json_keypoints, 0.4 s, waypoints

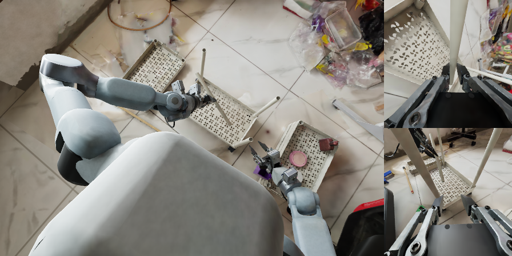R 308 -177 209, 41 69 -59, 83 -55 -6, 45. L 389 83 196, 54 -38 -75, 54 -53 66, 17. Camera 91 18 1181, 14 8 -99, 52 -85 0
{"right": {"points": [257.9, -260.2, 279.9, 280.5, -159.3, 211.0, 334.5, -194.7, 207.2]}, "left": {"points": [324.1, 128.3, 286.0, 398.9, 73.0, 208.1, 379.1, 92.2, 184.0]}}

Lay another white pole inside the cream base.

{"right": {"points": [176.6, -250.3, 301.7, 219.3, -147.7, 245.8, 269.6, -190.2, 245.0]}, "left": {"points": [367.3, 103.2, 247.3, 428.3, 46.7, 160.2, 412.9, 51.6, 148.5]}}
